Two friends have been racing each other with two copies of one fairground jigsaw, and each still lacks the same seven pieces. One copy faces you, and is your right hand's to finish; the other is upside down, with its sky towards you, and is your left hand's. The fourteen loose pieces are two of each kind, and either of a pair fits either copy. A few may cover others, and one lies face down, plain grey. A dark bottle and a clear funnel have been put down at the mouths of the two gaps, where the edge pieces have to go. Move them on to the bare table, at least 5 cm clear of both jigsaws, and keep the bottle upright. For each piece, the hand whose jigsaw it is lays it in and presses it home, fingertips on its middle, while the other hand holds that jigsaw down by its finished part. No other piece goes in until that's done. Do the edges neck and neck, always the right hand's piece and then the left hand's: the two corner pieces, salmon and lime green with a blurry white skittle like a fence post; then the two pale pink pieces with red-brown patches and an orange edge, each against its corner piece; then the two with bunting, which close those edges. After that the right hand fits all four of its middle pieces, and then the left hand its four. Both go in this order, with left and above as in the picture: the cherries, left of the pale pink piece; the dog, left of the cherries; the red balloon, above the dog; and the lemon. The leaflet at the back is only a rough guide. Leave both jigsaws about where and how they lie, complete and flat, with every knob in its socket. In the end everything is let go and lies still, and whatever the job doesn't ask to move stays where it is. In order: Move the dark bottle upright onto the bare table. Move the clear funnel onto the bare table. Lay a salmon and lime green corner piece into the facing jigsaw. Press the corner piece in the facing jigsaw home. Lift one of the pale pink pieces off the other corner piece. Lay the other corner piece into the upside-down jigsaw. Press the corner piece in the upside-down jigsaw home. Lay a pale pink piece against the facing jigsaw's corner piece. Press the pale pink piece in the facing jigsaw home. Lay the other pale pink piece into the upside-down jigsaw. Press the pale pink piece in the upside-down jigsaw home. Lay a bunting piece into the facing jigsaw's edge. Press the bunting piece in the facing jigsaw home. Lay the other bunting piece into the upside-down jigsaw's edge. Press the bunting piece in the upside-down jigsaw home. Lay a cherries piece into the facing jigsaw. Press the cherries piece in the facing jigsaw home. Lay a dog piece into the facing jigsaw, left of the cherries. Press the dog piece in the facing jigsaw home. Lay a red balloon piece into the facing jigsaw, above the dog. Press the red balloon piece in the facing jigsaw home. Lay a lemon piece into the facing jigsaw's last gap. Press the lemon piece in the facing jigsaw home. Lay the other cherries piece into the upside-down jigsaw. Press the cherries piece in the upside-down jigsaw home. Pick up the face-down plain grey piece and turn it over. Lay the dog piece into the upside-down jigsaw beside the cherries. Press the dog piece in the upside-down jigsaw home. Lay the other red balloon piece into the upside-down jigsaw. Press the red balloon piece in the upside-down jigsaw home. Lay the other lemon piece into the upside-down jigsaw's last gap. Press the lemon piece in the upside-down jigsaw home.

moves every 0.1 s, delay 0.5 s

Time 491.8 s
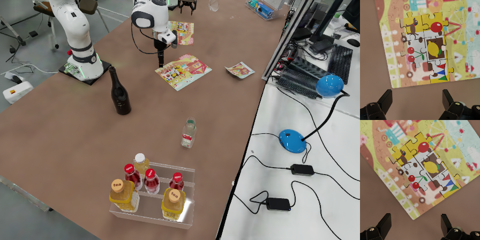C556 R483702489500600502509502400080e401552483 L525702641501600500402501518080e493549710

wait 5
L502500498
L502500498
L501500499
hold
hold
hold
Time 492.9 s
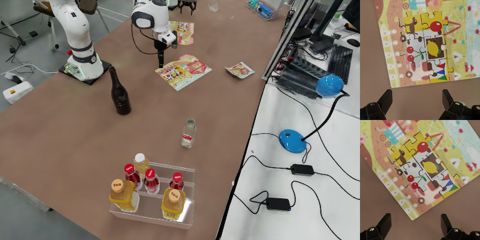C556 R483702488500600501509501400080e402552483 L525702641501600500402501518080e493549709

hold
hold
hold
hold
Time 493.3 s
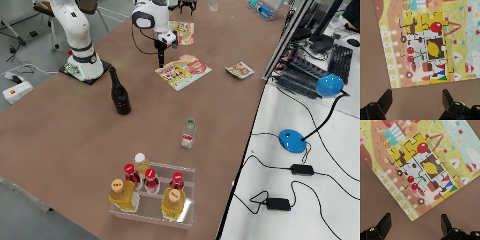C556 R484702488500600501509501400080e402552483 L525702641501600500402501518080e493549709

hold
hold
hold
hold
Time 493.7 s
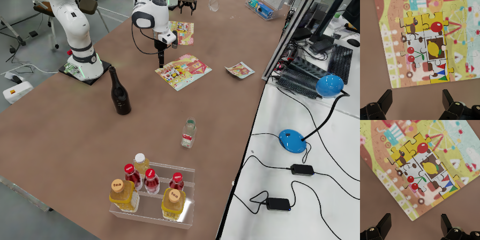C556 R483702488500600501509501400080e402552483 L525702641501600500402501518080e493549709

hold
hold
hold
hold
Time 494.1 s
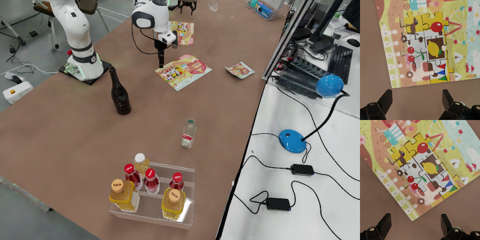C556 R483702488500600501509501400080e402552483 L525702641501600500402501518080e493549709

done
